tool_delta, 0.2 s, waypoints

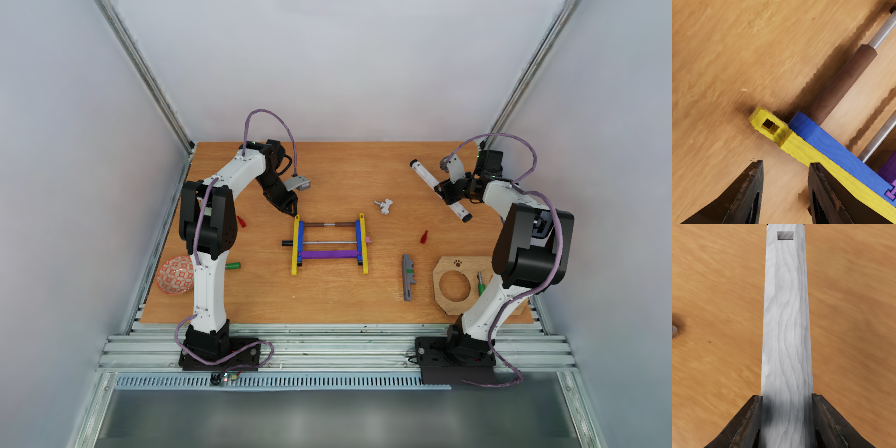R 331 755 579, -32 73 60, 87 -3 49, 26. L -142 794 513, 32 94 -12, 63 -31 -71, 26. Camera 858, 0 86 51, 100 0 0

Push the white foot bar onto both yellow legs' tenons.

R518467506513500490474 L492479474512500504499
